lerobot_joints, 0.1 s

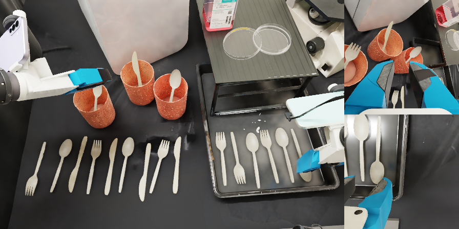R joints -16 64 -43 -5 66 121, 175 -341 78, 9 -13 -99, -1 -99 13, 45. L joints 14 75 -63 -48 63 160, 364 135 221, 50 -57 -65, -13 -79 60, 23. Camera 3 -7 715, 46 -1 -89, -7 -100 -3
{"right_j1.pos": -15.9, "right_j2.pos": 64.4, "right_j3.pos": -42.7, "right_j4.pos": -5.1, "right_j5.pos": 66.1, "right_j6.pos": 121.3, "right_grip.pos": 32, "left_j1.pos": 14.1, "left_j2.pos": 74.7, "left_j3.pos": -62.6, "left_j4.pos": -47.9, "left_j5.pos": 62.9, "left_j6.pos": 159.7, "left_grip.pos": 17}

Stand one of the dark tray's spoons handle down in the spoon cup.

{"right_j1.pos": -15.6, "right_j2.pos": 72.1, "right_j3.pos": -45.1, "right_j4.pos": -6.1, "right_j5.pos": 67.2, "right_j6.pos": 122.3, "right_grip.pos": 31, "left_j1.pos": 14.4, "left_j2.pos": 74.8, "left_j3.pos": -62.9, "left_j4.pos": -48.8, "left_j5.pos": 63.8, "left_j6.pos": 159.9, "left_grip.pos": 16}
